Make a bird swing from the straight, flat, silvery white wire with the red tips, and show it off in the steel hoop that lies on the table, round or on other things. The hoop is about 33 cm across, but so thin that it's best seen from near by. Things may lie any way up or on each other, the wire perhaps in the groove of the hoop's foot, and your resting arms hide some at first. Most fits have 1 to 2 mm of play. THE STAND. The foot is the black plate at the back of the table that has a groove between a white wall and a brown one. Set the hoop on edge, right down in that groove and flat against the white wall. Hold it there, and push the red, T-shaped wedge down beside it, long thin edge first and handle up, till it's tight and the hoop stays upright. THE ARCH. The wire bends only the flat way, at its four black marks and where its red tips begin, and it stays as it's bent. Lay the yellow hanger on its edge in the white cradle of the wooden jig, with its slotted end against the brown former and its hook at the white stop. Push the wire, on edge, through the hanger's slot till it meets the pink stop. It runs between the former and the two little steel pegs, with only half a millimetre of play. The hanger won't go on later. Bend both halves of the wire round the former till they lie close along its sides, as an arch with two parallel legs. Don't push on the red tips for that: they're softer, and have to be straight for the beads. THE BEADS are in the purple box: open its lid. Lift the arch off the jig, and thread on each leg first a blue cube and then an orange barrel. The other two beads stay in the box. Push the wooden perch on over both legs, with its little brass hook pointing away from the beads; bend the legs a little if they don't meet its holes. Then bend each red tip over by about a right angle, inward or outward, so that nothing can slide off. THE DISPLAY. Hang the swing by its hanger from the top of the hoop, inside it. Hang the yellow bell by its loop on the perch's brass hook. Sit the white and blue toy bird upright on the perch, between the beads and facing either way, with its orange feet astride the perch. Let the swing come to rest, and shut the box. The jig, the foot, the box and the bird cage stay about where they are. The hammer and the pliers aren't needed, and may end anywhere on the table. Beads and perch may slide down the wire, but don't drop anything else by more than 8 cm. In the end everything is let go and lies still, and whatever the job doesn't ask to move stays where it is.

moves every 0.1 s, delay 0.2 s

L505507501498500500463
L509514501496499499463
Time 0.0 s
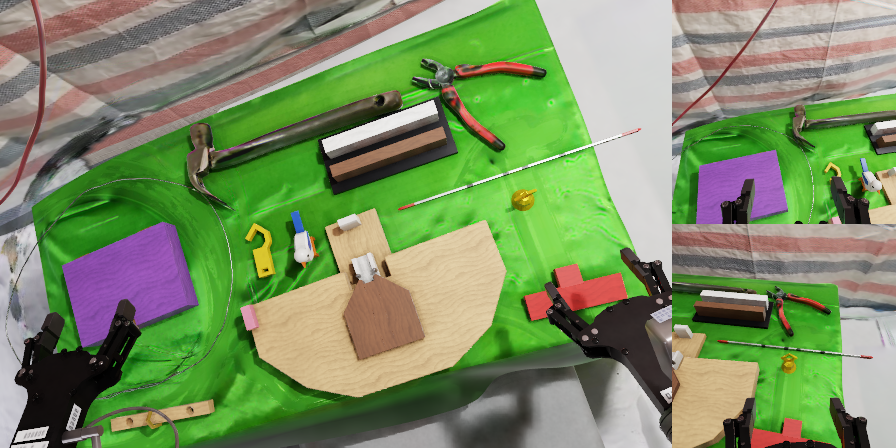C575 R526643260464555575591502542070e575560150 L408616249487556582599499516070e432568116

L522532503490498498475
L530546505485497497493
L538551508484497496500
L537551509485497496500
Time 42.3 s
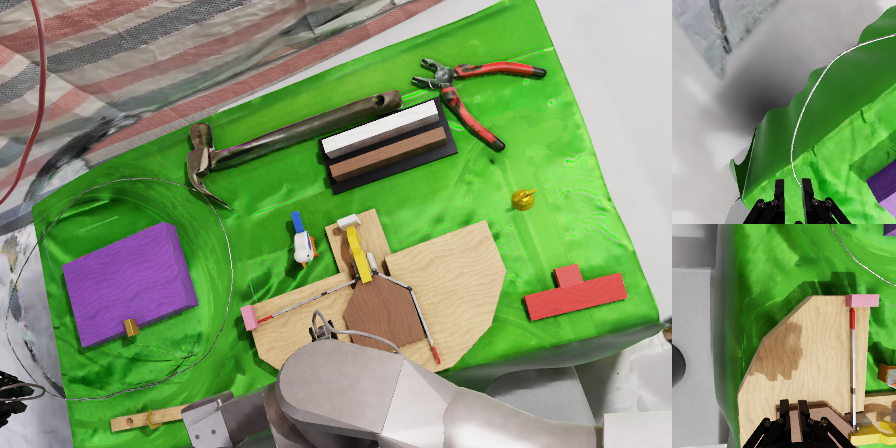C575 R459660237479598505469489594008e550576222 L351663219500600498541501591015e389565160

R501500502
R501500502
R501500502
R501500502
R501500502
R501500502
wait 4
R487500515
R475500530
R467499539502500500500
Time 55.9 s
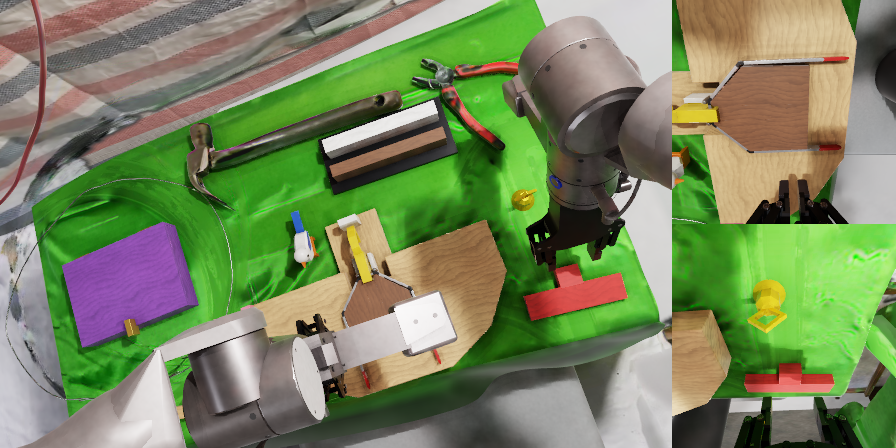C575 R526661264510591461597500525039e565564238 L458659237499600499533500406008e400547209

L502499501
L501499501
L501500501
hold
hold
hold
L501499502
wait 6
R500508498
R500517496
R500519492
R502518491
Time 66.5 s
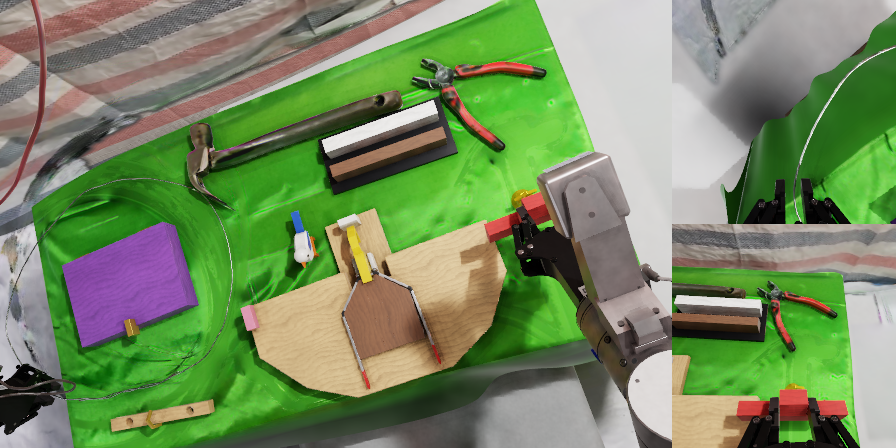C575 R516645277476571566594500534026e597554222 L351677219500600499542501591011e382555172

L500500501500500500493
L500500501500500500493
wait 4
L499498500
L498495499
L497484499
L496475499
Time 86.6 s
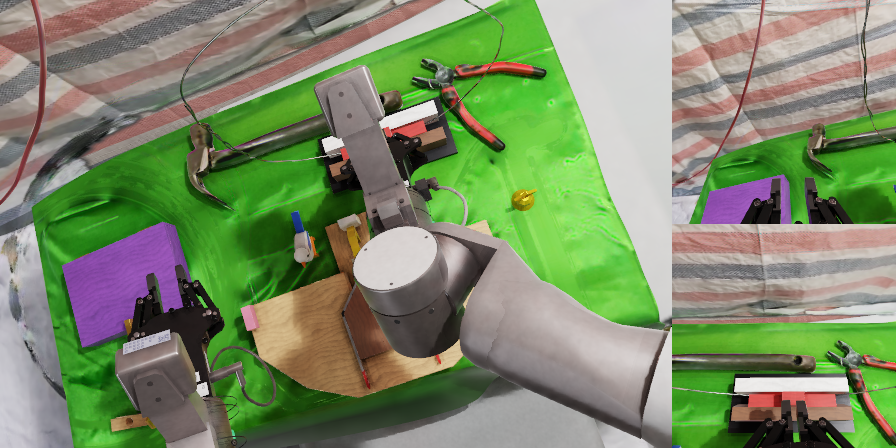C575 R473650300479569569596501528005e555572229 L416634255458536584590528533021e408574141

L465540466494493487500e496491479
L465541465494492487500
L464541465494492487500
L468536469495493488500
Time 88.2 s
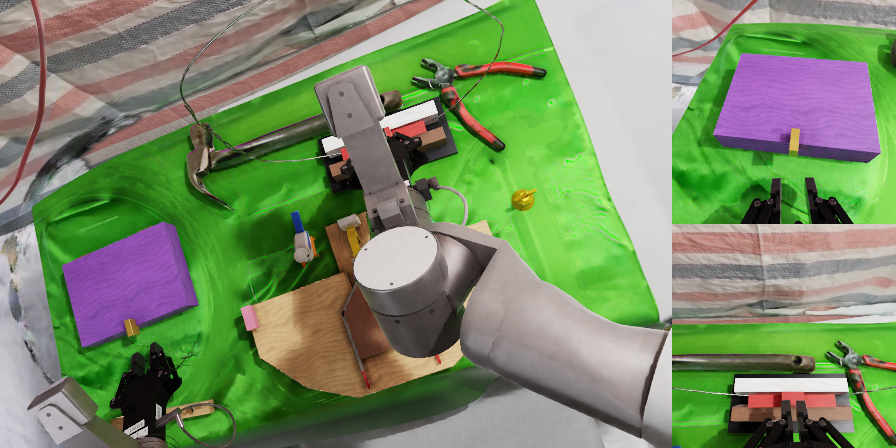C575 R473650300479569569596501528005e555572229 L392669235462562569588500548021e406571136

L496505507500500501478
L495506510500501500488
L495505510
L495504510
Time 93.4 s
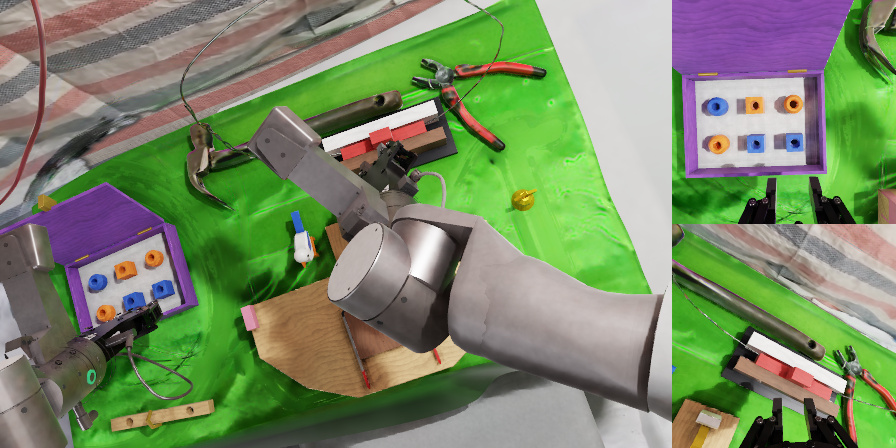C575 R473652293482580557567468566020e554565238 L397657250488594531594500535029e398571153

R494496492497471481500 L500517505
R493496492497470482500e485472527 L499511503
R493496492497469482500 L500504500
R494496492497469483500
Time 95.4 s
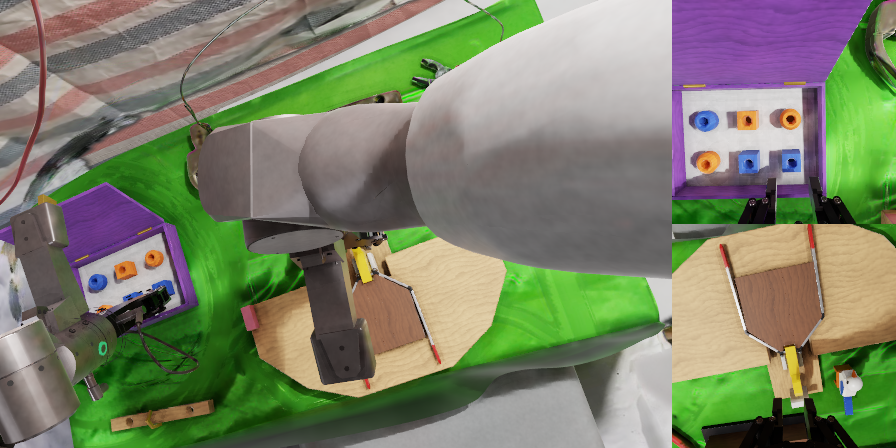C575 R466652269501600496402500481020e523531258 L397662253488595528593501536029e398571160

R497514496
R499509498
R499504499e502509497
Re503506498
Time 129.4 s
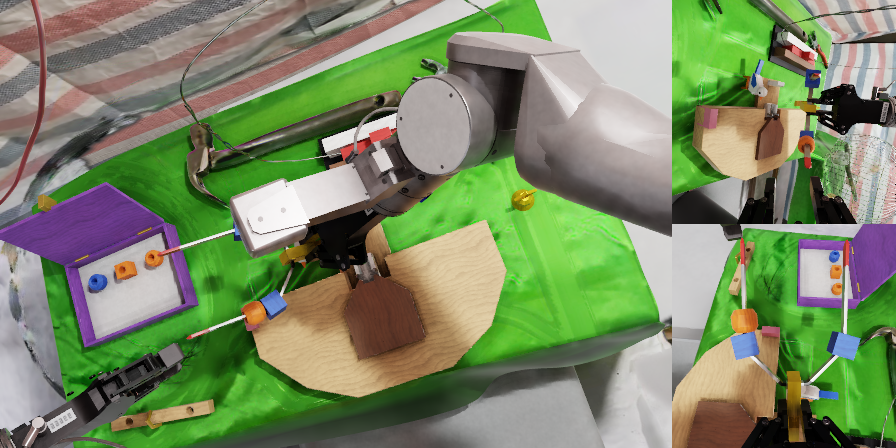C575 R455642266437572473460500592011e558555249 L424626236559566546555425538032e378547138

L464531528489508529500
L462533540492507529500
L466532543494507528500
L469533545495506525500
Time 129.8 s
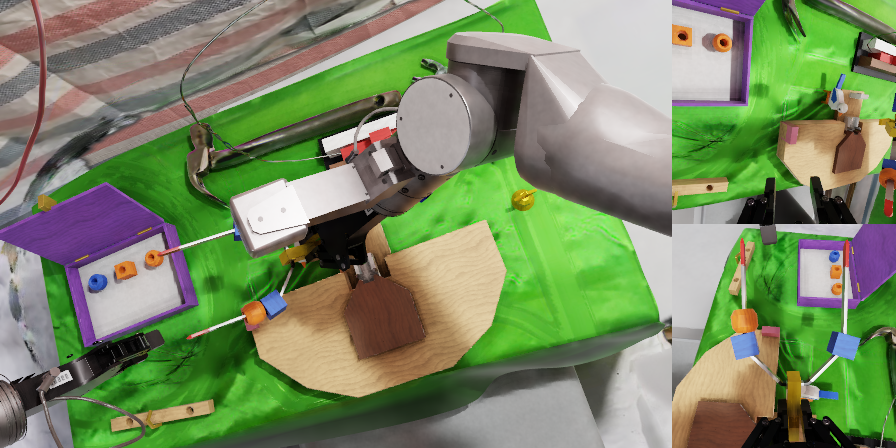C575 R455642266437572473460500592011e558555249 L410638241534590529580457542032e379552148

L471534547496506523500
L476533540498504518500
L483531532498503514500
L490526517498501507500
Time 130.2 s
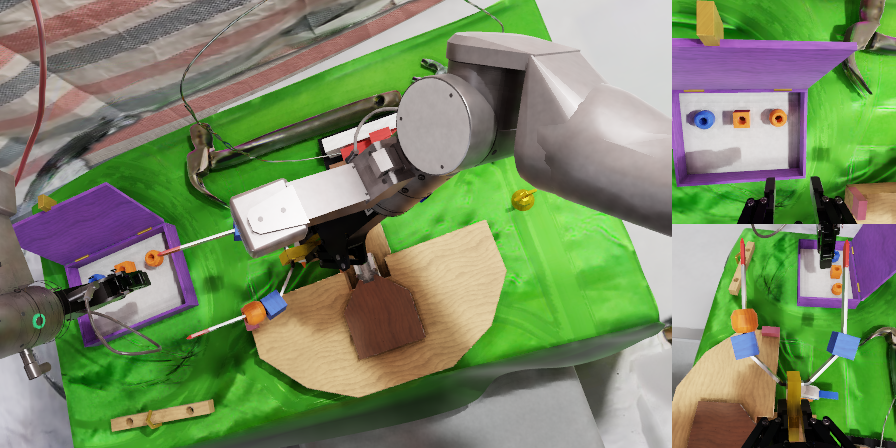C575 R455642266437572473460500592011e558555249 L396652258501598520593491537032e387562169

L498520509
L498511502
L500504500
hold
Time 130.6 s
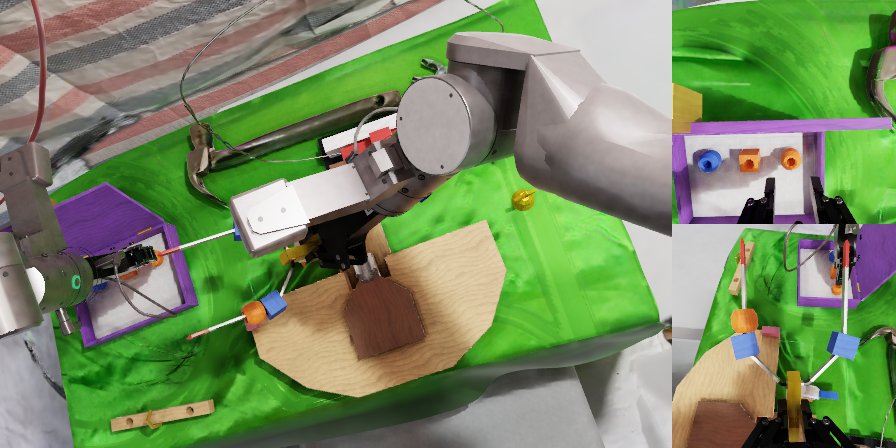C575 R455642266437572473460500592011e558555249 L392661265493598518594500535032e393564180

hold
L500510502501500500500
L499520503
L499523501
L498520502
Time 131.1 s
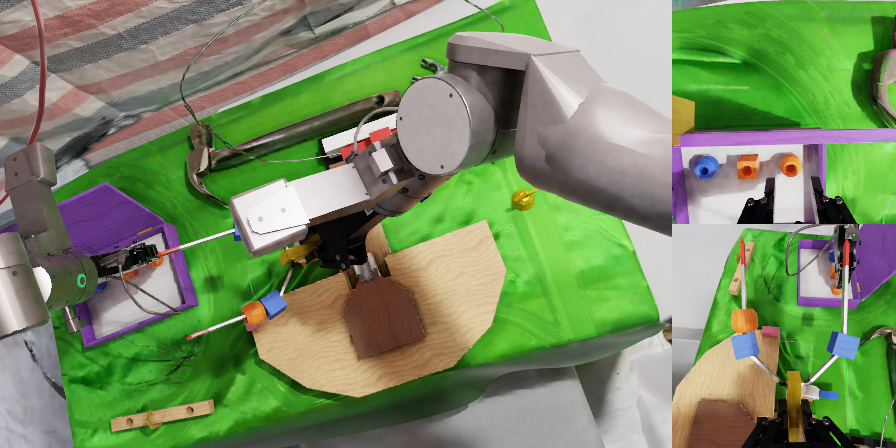C575 R455642266437572473460500592011e558555249 L392664265493598520594500535032e394564182

L499514503
L499510502
L500504501
hold
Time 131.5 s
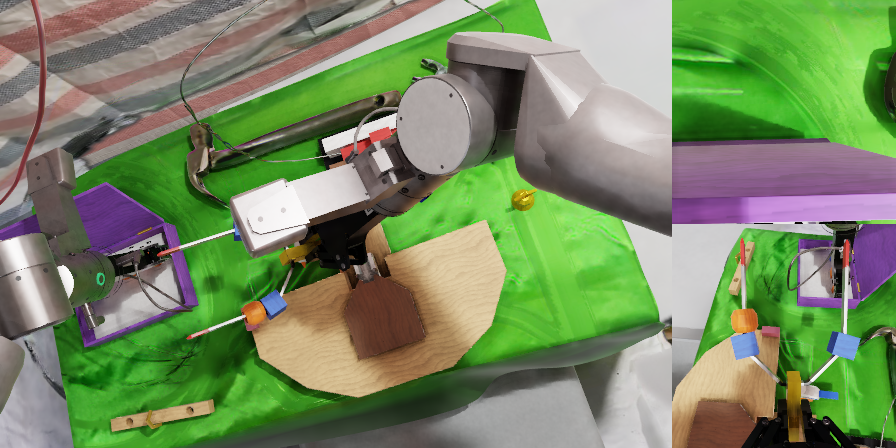C575 R455642266437572473460500592011e558555249 L392671266493598519594500535032e397564186

hold
hold
L500500500500500500468
L500500500500500500468
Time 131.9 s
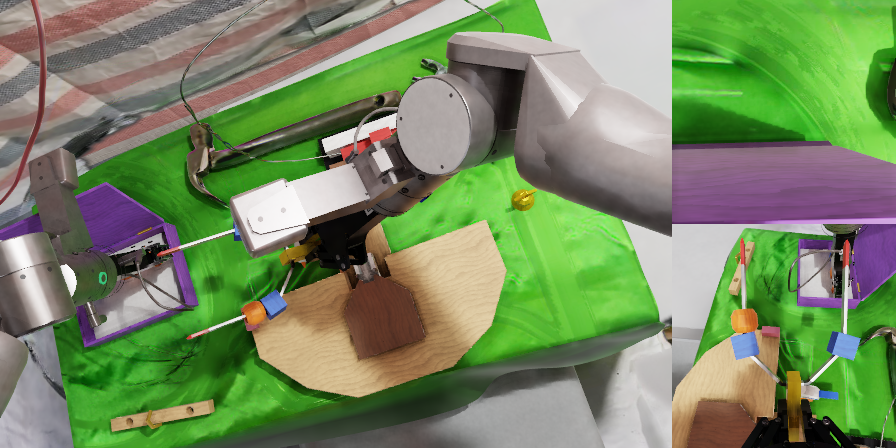C575 R455642266437572473460500592011e558555249 L391672266493598519594500535032e398564187

L500500500500500500478
L500500500500500500478
L500500500500500500478
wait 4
L500496499
L501492498
L502480495
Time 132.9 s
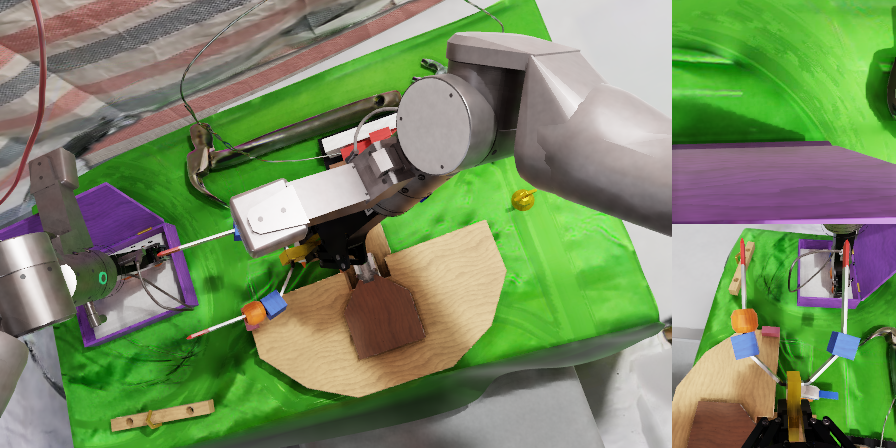C575 R455642266437572473460500592011e558555249 L391671267492598519594500535022e397564185

L503471493501500499490
L509463494504499489490
L514460493506498481490
L511458493508496477490
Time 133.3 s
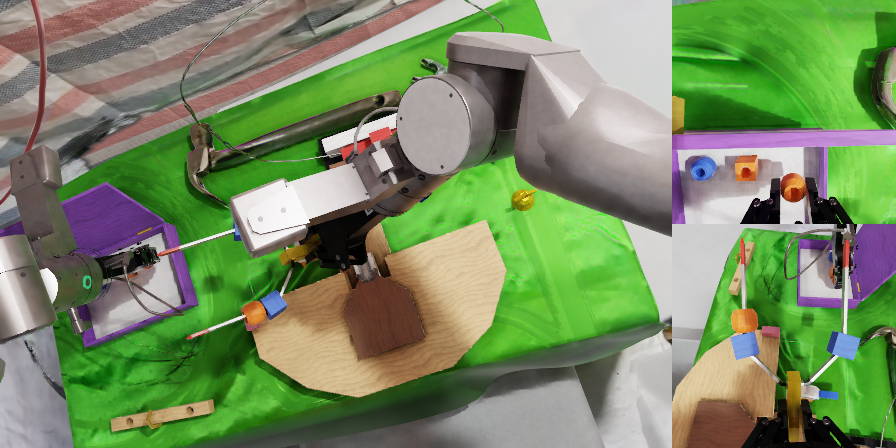C575 R455642266437572473460500592011e558555249 L393663265496598520593497536022e393563180

L513458493509496475490
L512460492508496476490
L513460492507496476490
L514460492508496475490
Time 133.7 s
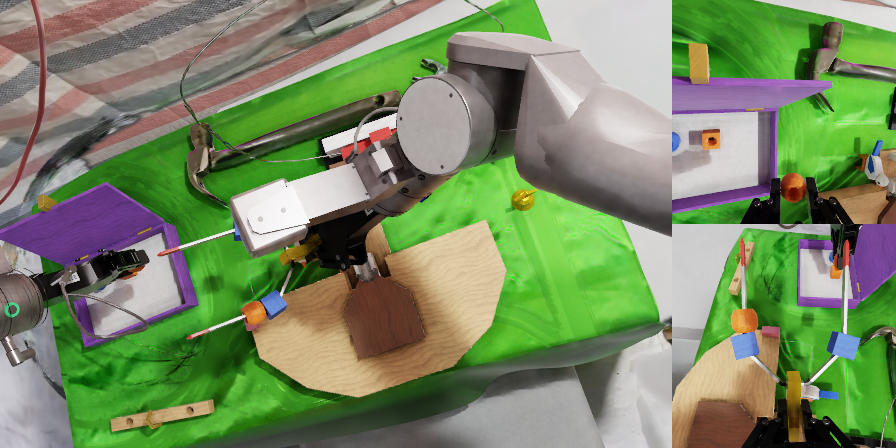C575 R455642266437572473460500592011e558555249 L401644263530589534582458538022e383558166

L512460492508496475490
L512462491507496475490e487483479
L513462491507496476490e489484482
L510474492505497483490
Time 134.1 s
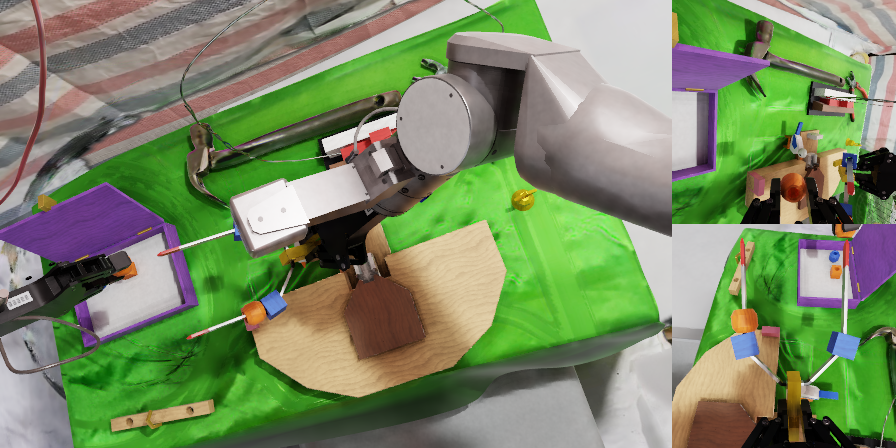C575 R455642266437572473460500592011e558555249 L408626261558567547558426534022e379553156

L509485495503498489490
L510494500502499493490
L512500503501500496490
L513506504
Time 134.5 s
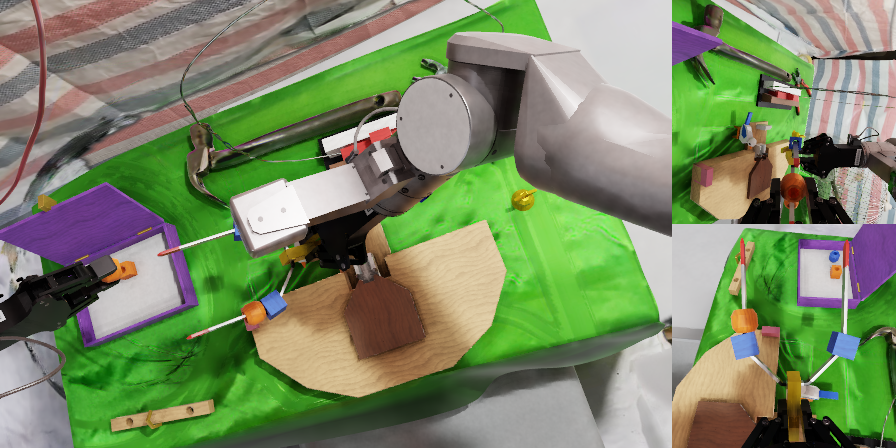C575 R455642266437572473460500592011e558555249 L412619259567552553542415530022e377551153

L514509505e501502507
L508506503e499499505
L503502501
hold
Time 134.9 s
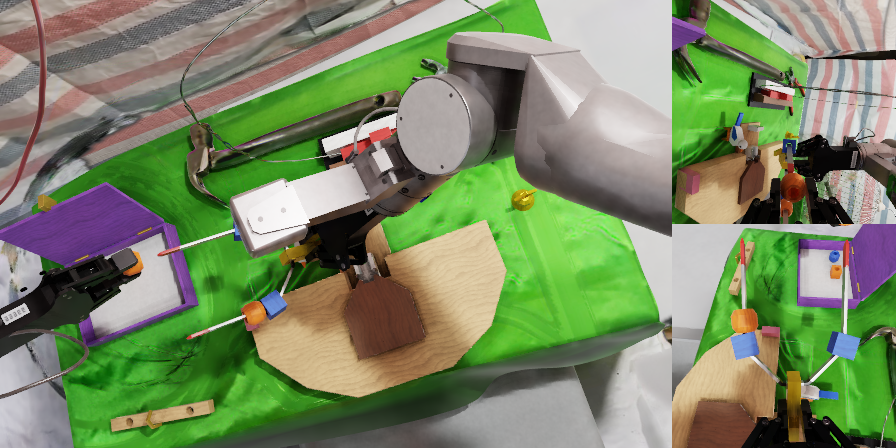C575 R455642266437572473460500592011e558555249 L417621261568551553541414530022e378552154

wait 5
L503501500
L505503501
L506503501500500499490
L506503502
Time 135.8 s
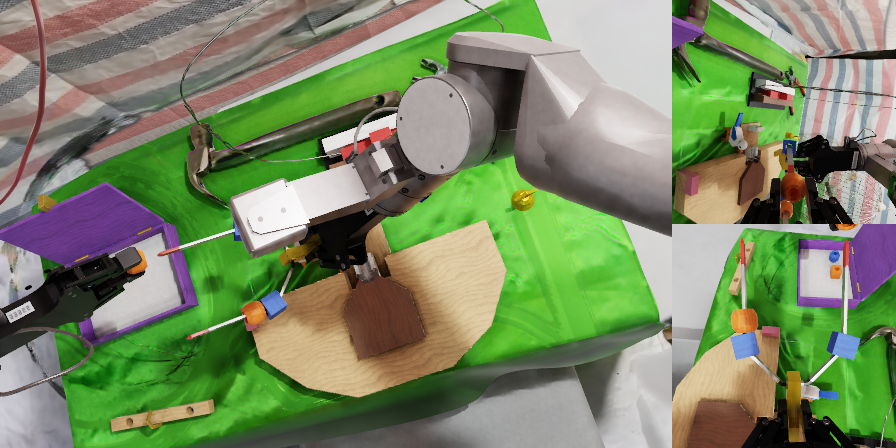C575 R455642266437572473460500592011e558555249 L417621261568551553541414530022e378552154

L505504502
L505503502
L505504502
L505504503e499499505
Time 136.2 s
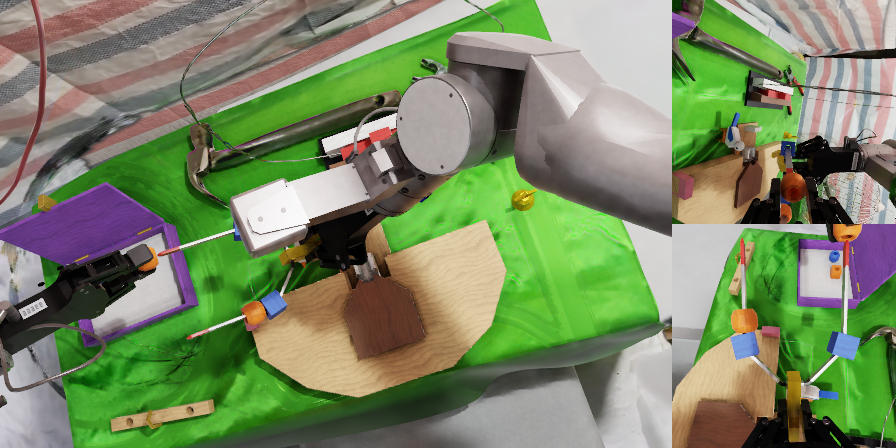C575 R455642266437572473460500592011e558555249 L420622262569550553540413530022e379554156

L505504502e498498505
L504503502
L505503502
L505503502
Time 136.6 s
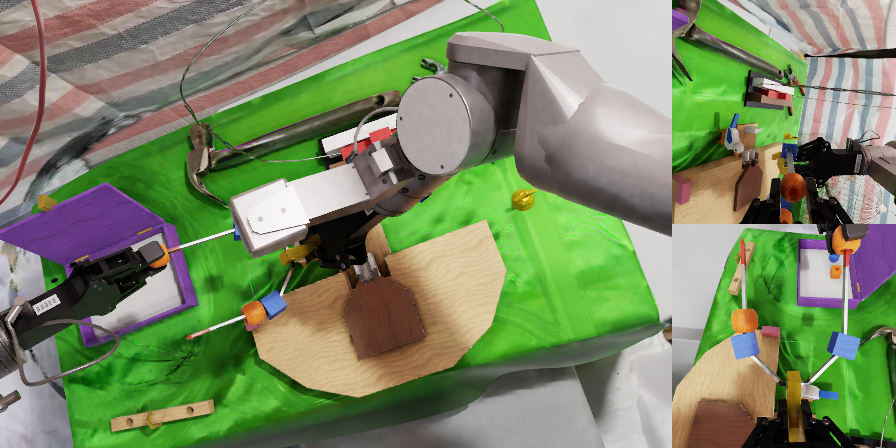C575 R455642266437572473460500592011e558555249 L422624263569550552540414530022e379554157

L505503502
L505504502
L505504502
L505504502
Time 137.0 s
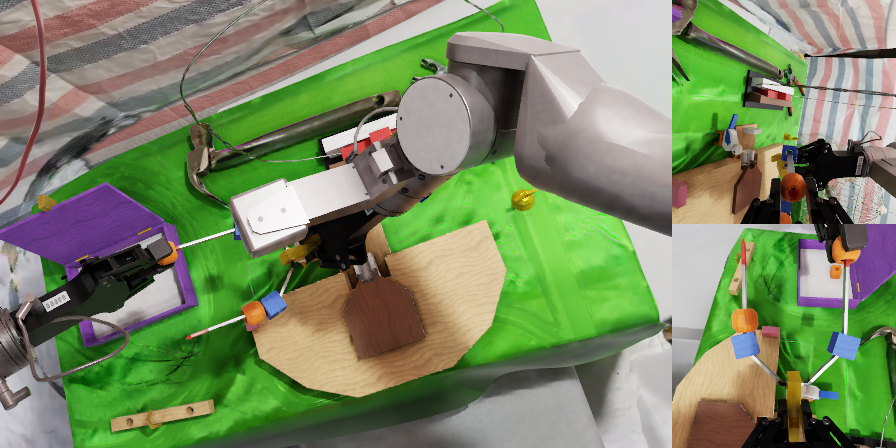C575 R455642266437572473460500592011e558555249 L423625264569550553540413530022e379555157

L505504503
L505503502
L505503502
L505504502
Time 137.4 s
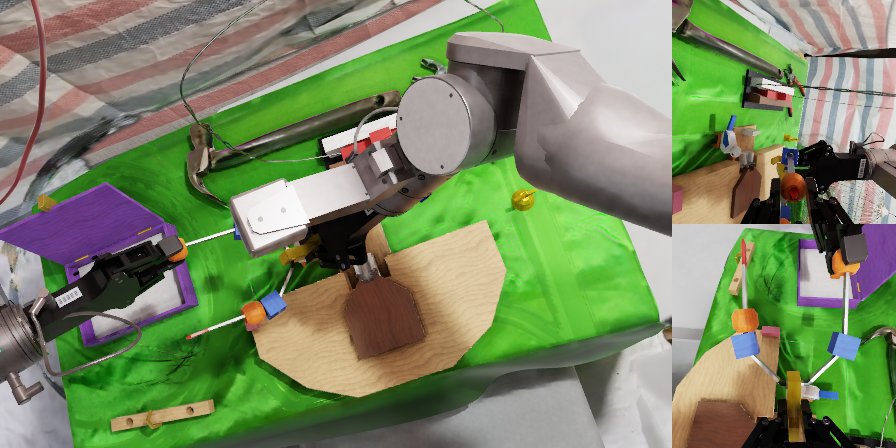C575 R455642266437572473460500592011e558555249 L426626265569550553540413530022e381556158

L505504502
L502502501
hold
hold
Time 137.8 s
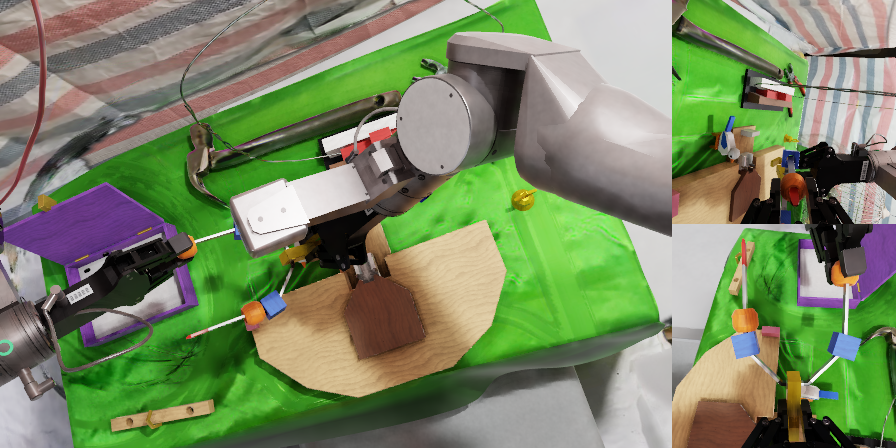C575 R455642266437572473460500592011e558555249 L427627265569550553540413530022e381557159

hold
L500500501500500500514
L500500501500500500511
L500500500500500500509
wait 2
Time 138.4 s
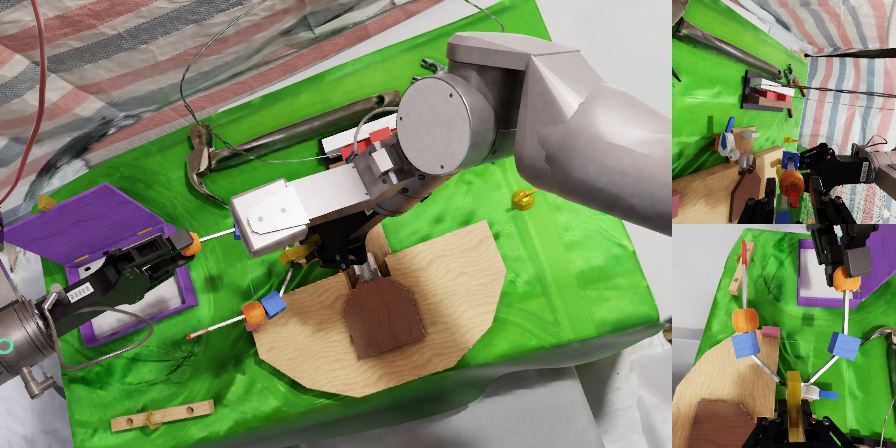C575 R455642266437572473460500592011e558555249 L427627266569550553540413530031e381557159

hold
hold
hold
hold
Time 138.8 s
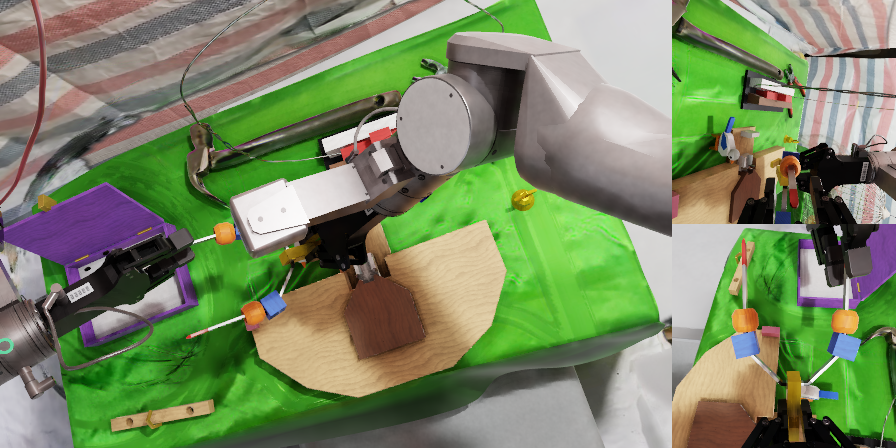C575 R455642266437572473460500592011e558555249 L427627266569550553540413530032e381557159

L498498498
L495496496
L486491490
L479486484499499500500
L476492476491491504500
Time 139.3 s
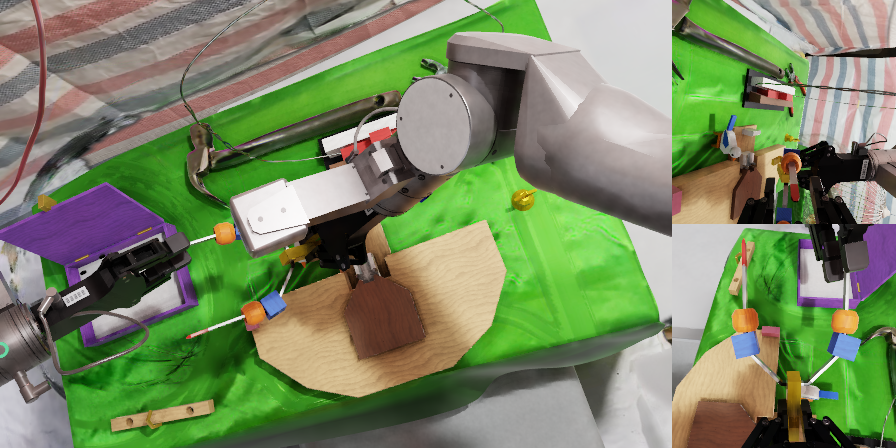C575 R455642266437572473460500592011e558555249 L426626264569550552540414530032e380555157

L479500469484484507500
L485508463481482508500
L487513463479481508500
L488517463478480508500
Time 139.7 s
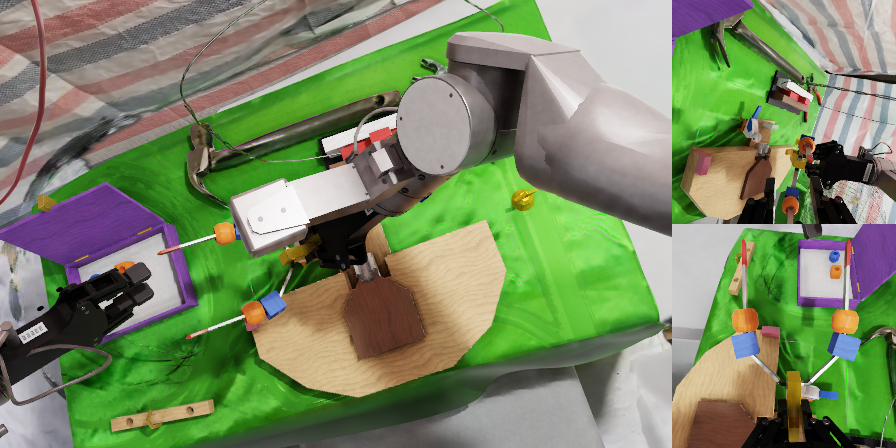C575 R455642266437572473460500592011e558555249 L416625253554565554537424554032e375546147

L487519464479480509500e503499483
L487522464479480509500e510511485
L490523466480478507500
L490526466480478507500
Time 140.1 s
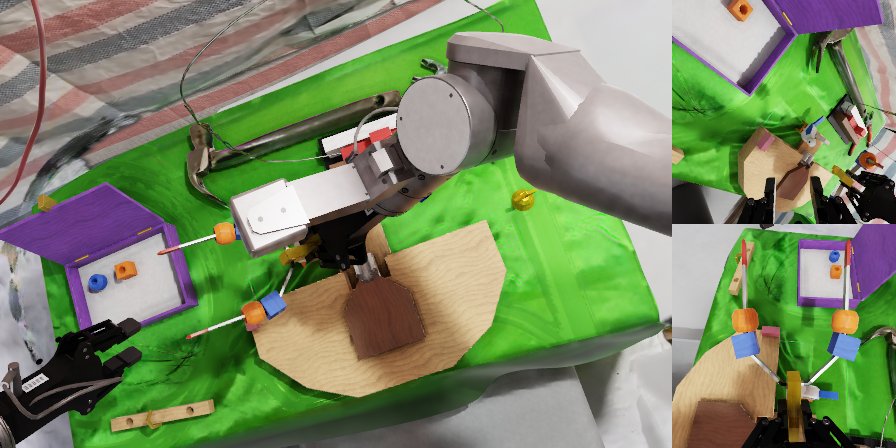C575 R455642266437572473460500592011e558555249 L410632240532584544527448581032e374542141

L489529466479479507500
L489534466479479507500e527538501
L487537468479479508500e532542504
L493537473483481505500
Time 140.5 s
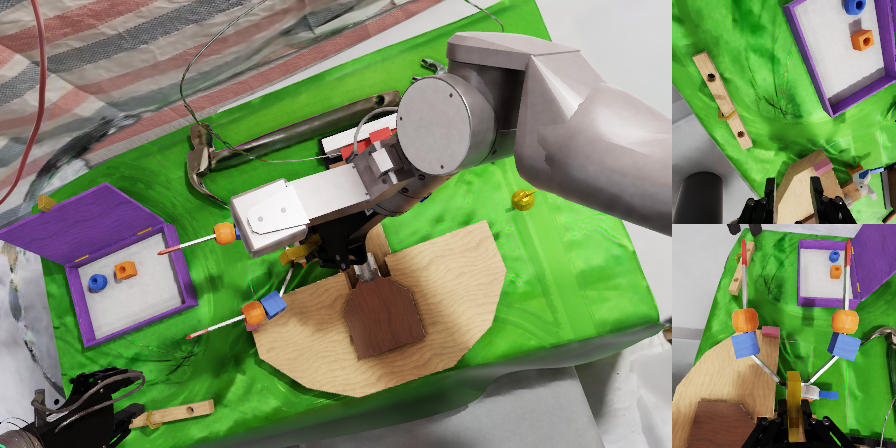C575 R455642266437572473460500592011e558555249 L403645223508598519500481598032e380551141

L493535480487485505500
L496527490493492503500
L500520497497498500500
L500510501
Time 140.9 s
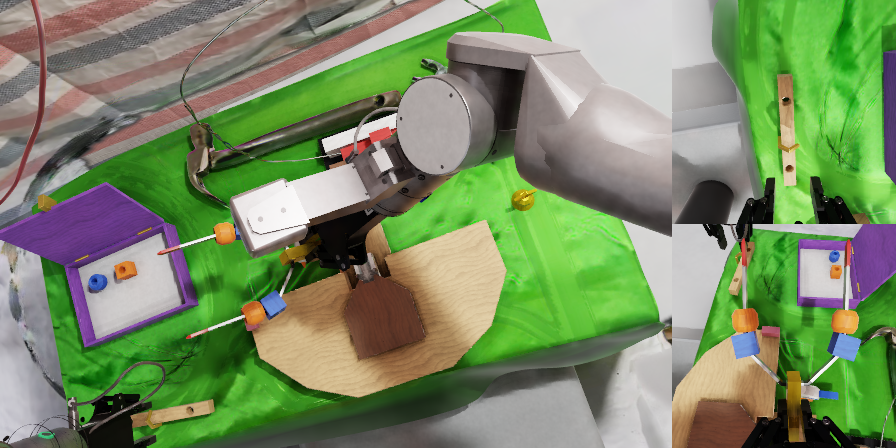C575 R455642266437572473460500592011e558555249 L401658215500600502481498598032e388561143

L499503501e506505499
Le505504498
hold
hold
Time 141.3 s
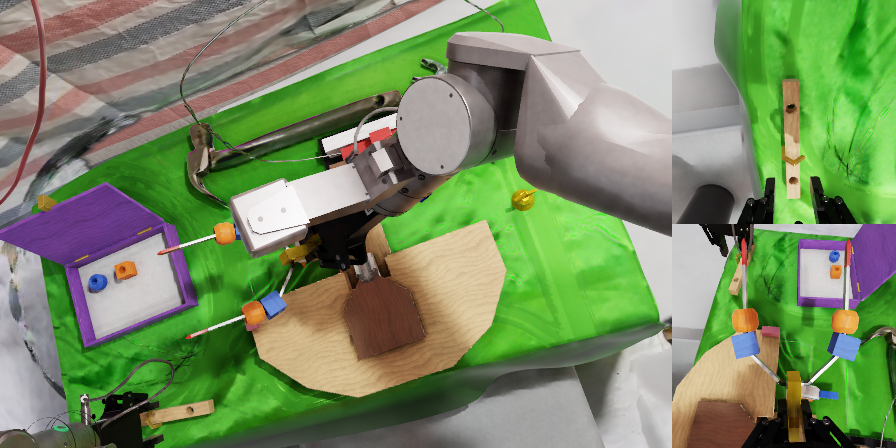C575 R455642266437572473460500592011e558555249 L401661215500600500480500598032e390564144

hold
L499511501499499500500
L498522502498499500500
L500525502
L500523501
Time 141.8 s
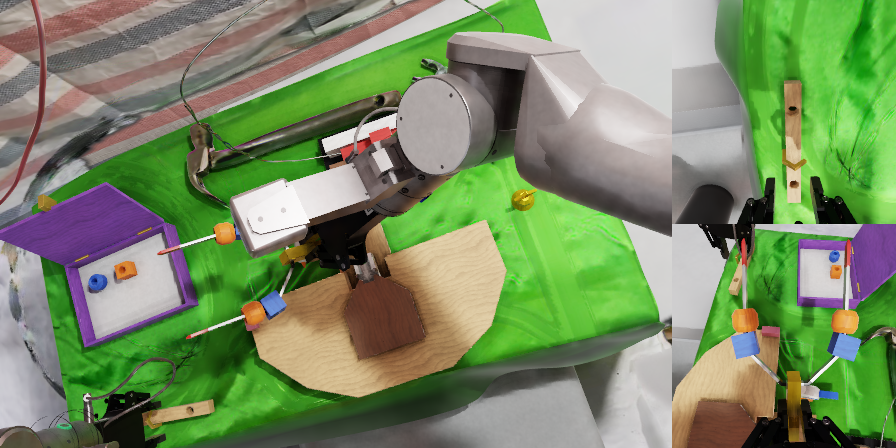C575 R455642266437572473460500592011e558555249 L401664214500600499479501598032e392565145

L500517500
L500512501
L500505502e507505500
L500501501e506504499
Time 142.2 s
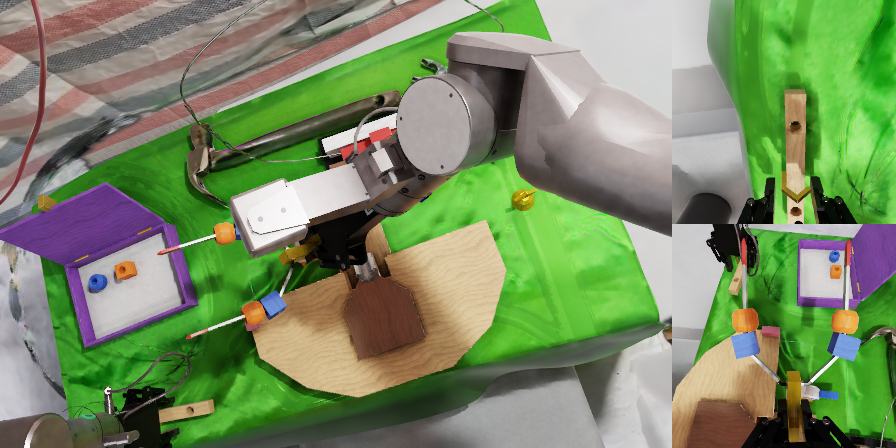C575 R455642266437572473460500592011e558555249 L400673214500600498479502598032e395568148

hold
hold
hold
hold
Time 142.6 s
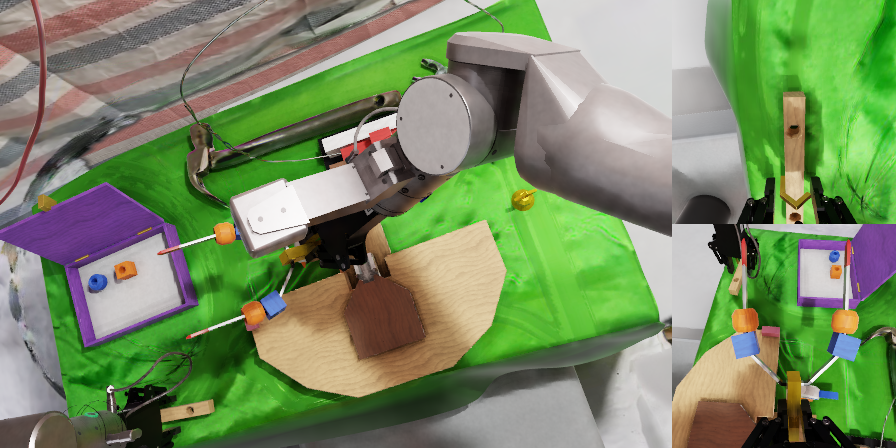C575 R455642266437572473460500592011e558555249 L400673215500600498479502598032e396569148

L501500501500500500468
L501500501500500500468
L500500501500500500480
L500500501500500500485
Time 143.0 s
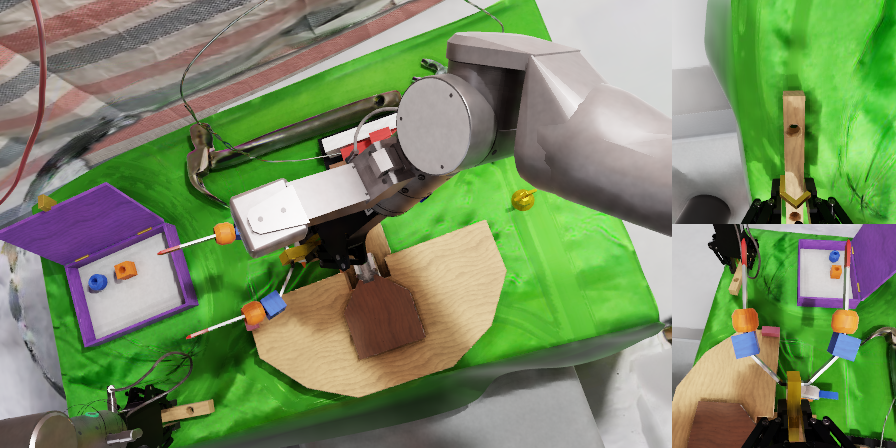C575 R455642266437572473460500592011e558555249 L401673215500600498479502598018e396569148

L500500501500500500485
L499500500500500500485
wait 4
L500496500
L500491500
L501477503502502499490
L502467505504504498490
